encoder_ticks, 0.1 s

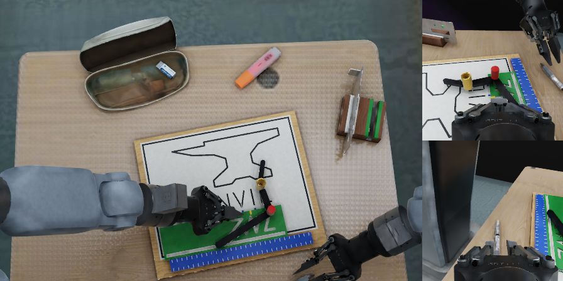R joints 14 43 -116 87 30 40 -20, 201 -126 51, -31 76 -57, 92 40 3, 22. L joints -17 -56 110 -92 -57 -14 8, 331 -17 52, 1 -75 -67, -100 -1 0, 0. Camera 110 50 1324, 28 -1 -96, -4 -100 0
2203,2533,733,3033,2386,2502,1822,22,1857,1412,3296,1004,1394,1892,2135,0

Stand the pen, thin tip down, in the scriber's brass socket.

2182,2520,753,3028,2410,2489,1806,21,1857,1412,3296,1004,1394,1892,2135,0
